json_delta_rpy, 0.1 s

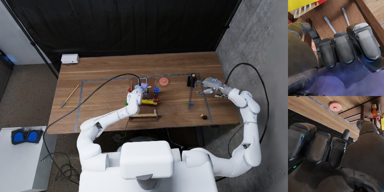R 491 -369 274, 16 39 -91, -95 -20 -25, 23, tips -59 -150 235, -56 -178 235, -27 -148 136, -6 -149 133, 15 -156 127. L 532 -50 143, -11 -20 -97, 97 19 -15, 0, tips -45 169 221, -47 174 223, -23 156 128, -5 159 123, 14 165 116. Camera -113 17 1304, 48 -2 -87, -4 -100 0

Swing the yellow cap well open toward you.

{"right": {"grip": 0.26}, "left": {"position": {"x": -0.9, "y": -0.4, "z": -2.9}, "rotation": {"roll": -0.1, "pitch": 0.4, "yaw": 0.2}}}
